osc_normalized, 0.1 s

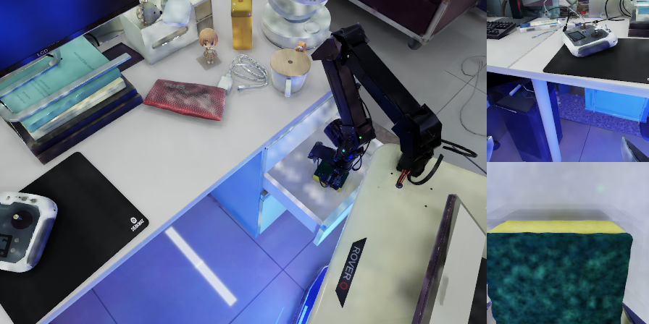R 146 -380 -293, 8 -1 -100, -8 -100 1, 79. L 235 301 121, 98 5 -19, 4 -100 -8, 87. Camera 141 270 724, 24 -47 -85, -89 -46 0

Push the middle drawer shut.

[0.003, -0.002, 0.008, 0.000, 0.000, 0.000, -0.81, 0.000, 0.000, 0.000, 0.000, 0.000, 0.000, -1.00]
